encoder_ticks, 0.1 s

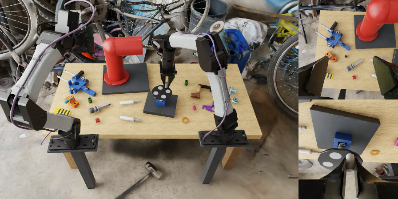R joints 34 120 96 -66 -3 36, 288 -97 520, -4 3 -100, -3 -100 -3, 15. L joints -21 58 75 -52 -18 -12, 271 278 769, 84 1 -54, 2 -100 0, 87. Camera -578 26 1402, 66 -3 -75, -4 -100 0
2439,3417,3138,1294,2018,2459,15,1813,2706,2897,1460,1844,1914,87

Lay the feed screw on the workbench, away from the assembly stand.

2436,3400,3192,1226,2042,2472,0,1813,2706,2897,1460,1844,1914,87
